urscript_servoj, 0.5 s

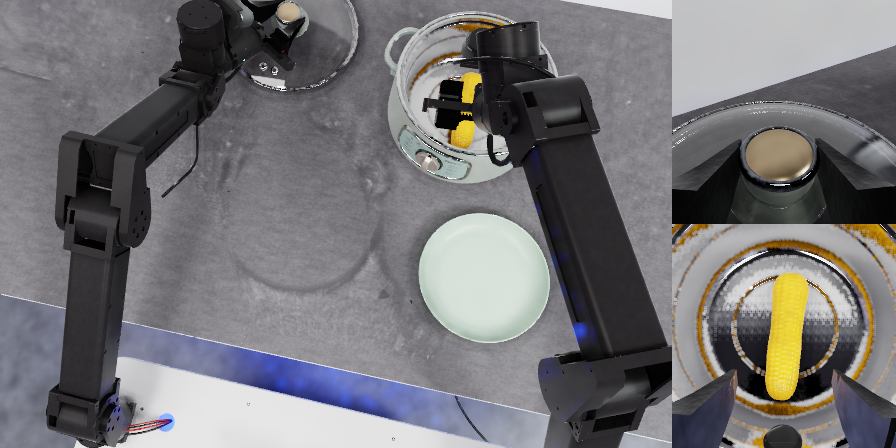R joints 22 130 127 -60 8 15, 517 -125 157, 49 4 -87, 7 -100 0, 60. L joints -3 151 111 24 31 8, 680 193 66, 81 -54 -23, -55 -83 0, 45. Camera 141 3 806, 26 5 -96, 20 -98 0
servoj([0.3815, 2.2638, 2.2247, -1.0405, 0.1465, 0.2683]) # right
rq_move(79) # right
servoj([-0.0440, 2.6303, 1.9338, 0.4254, 0.5374, 0.1324]) # left
rq_move(123) # left

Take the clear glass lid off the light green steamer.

rq_move(80) # right
servoj([-0.0416, 2.6461, 1.9261, 0.4299, 0.5565, 0.1371]) # left
rq_move(246) # left
